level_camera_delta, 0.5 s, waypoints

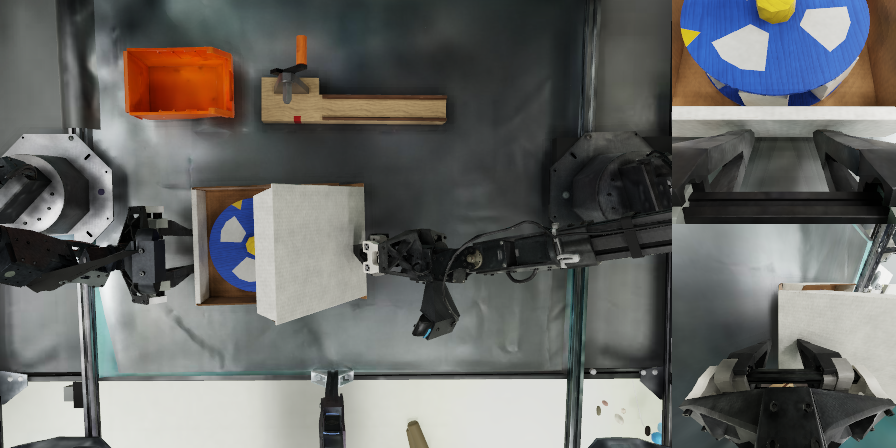R 66 797 -65, -64 77 0, -76 -64 -6, 44. L -234 833 -73, 65 76 1, 3 -1 -100, 44. Camera 864, 1 100 -3, 100 -1 0

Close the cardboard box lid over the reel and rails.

R467500502497502496501 L500500500500500500501
